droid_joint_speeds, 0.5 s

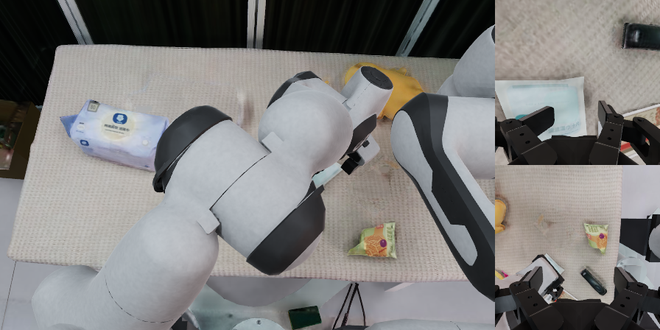R joints -1 -40 1 -154 0 112 44, 328 -253 313, -2 -1 -100, -100 -1 2, 85. L joints -50 38 9 -108 -6 125 52, 410 -105 19, -24 24 -94, -67 66 34, 55. Camera -8 52 1058, 39 0 -92, 4 -100 2

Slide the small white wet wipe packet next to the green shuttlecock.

[0.00, 0.00, 0.00, 0.00, 0.00, 0.00, 0.00, 0.00, 0.00, 0.00, 0.00, 0.00, 0.00, 0.00, 0.00, 0.35]
